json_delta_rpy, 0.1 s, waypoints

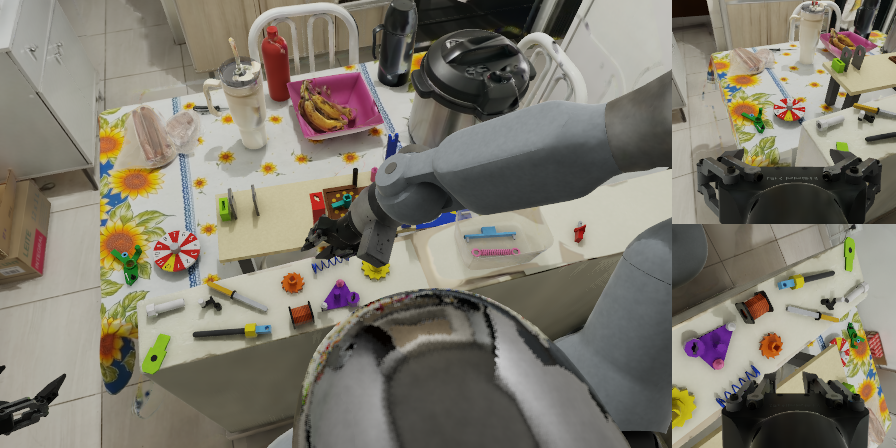R 398 -4 280, 25 48 -84, 39 75 54, 31. L 293 468 295, 73 -30 -61, -37 -93 2, 102. Camera 4 48 1019, 51 -13 -85, -25 -97 0

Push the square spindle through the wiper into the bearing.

{"right": {"position": {"x": -21.6, "y": 26.8, "z": -5.6}, "rotation": {"roll": 5.6, "pitch": 7.6, "yaw": -14.9}, "grip": 0.29}}
